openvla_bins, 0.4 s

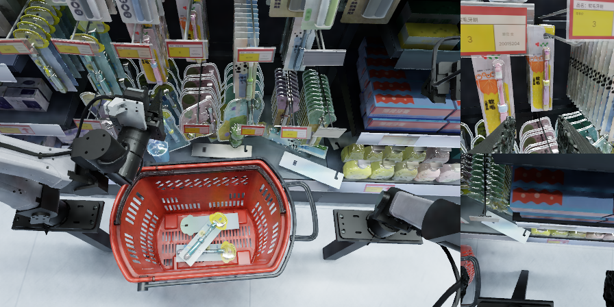R 420 -122 610, 0 -4 100, 100 1 0, 94. L -165 -126 673, 22 -89 40, 97 20 -9, 33. Camera 1222, 2 -44 -90

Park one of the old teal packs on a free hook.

128 128 128 128 128 128 255 84 122 128 129 124 117 87
